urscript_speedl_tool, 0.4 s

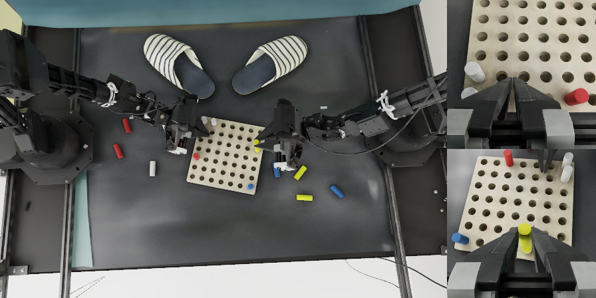R 85 776 191, -76 64 1, 6 6 100, 11. L -53 846 231, 73 66 -15, -19 -1 -98, 0. Camera 875, 0 98 22, 100 0 0

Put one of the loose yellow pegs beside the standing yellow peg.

speedl(in_tool([-0.024, 0.002, 0.045, -0.16, 0.09, -0.19]), a=5) # right
rq_move(255) # right
speedl(in_tool([0.000, -0.002, 0.001, 0.00, 0.00, 0.00]), a=5) # left
rq_move(253) # left
